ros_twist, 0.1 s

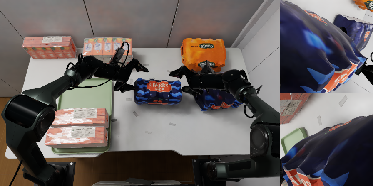R 358 -188 170, 36 64 -68, -31 -60 -74, 100. L 366 -20 182, 11 -79 -60, 38 -52 76, 100. Camera 2 -2 862, 40 -3 -92, -1 -100 2

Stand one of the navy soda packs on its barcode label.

right_twist: {linear: {x: 0.030, y: 0.000, z: -0.021}, angular: {x: -0.02, y: 0.00, z: -0.01}}
right_gripper: {position: 0.100}
left_twist: {linear: {x: 0.022, y: 0.003, z: -0.022}, angular: {x: 0.00, y: 0.00, z: 0.00}}
left_gripper: {position: 0.100}
